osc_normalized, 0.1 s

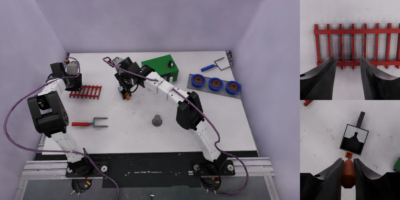R 404 132 139, 46 49 -74, 73 -68 0, 16. L 445 415 67, 63 -6 -77, -8 -100 1, 42. Camera -168 3 941, 51 0 -86, -1 -100 0

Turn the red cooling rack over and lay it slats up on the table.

[0.000, 0.000, 0.005, 0.000, 0.000, 0.000, 1.00, 0.000, 0.000, 0.000, 0.000, 0.000, 0.000, 0.09]
